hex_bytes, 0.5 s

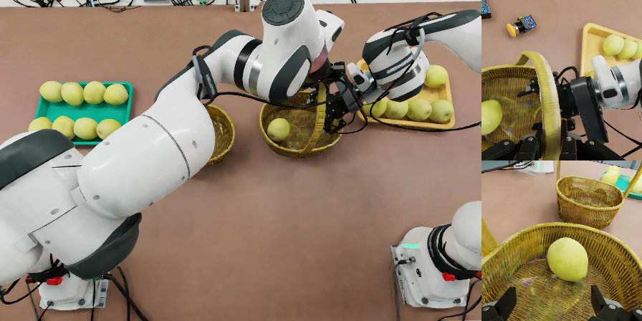R 209 856 455, -79 56 -24, -38 -14 91, 88. L 210 665 460, 42 89 19, 91 -42 -3, 21. Camera 938, -1 94 35, 100 1 0

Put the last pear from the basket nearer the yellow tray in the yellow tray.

80883E8C07EB850786012800800800800800800FFF
